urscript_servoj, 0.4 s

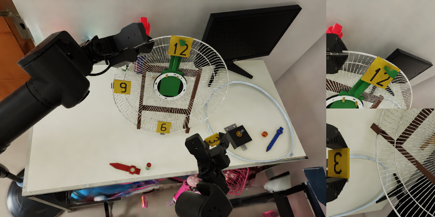R joints 10 -21 22 -140 71 89 43, 408 -363 111, 67 -39 -63, 16 -76 63, 54. L joints -83 19 -64 -83 26 45 -25, 661 -118 364, 62 -63 -47, -76 -32 -57, 3. Camera 158 -11 893, 44 -20 -87, -15 -98 14
servoj([0.1709, -0.3750, 0.3775, -2.4405, 1.2392, 1.5587, 0.7592]) # right
rq_move(128) # right
servoj([-1.4432, 0.3264, -1.1208, -1.4560, 0.4563, 0.7860, -0.4431]) # left
rq_move(248) # left

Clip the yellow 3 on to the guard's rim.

servoj([0.0543, -0.4360, 0.4449, -2.2460, 1.8291, 1.3894, 1.2750]) # right
rq_move(224) # right
servoj([-1.4442, 0.3244, -1.1241, -1.4512, 0.4591, 0.7907, -0.4509]) # left
rq_move(255) # left
